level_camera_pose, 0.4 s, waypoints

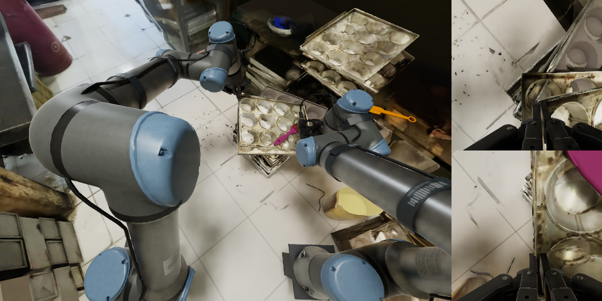R 323 692 349, -9 100 3, 2 -2 100, 6. L 49 623 590, 22 97 13, 98 -22 -2, 3. Camera 1005, -1 89 45, 100 1 0
R581673337491600503502498600006 L512656397522597513598478498003

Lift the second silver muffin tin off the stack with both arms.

R568666336491600502491497600000 L494648389520597516597479508000
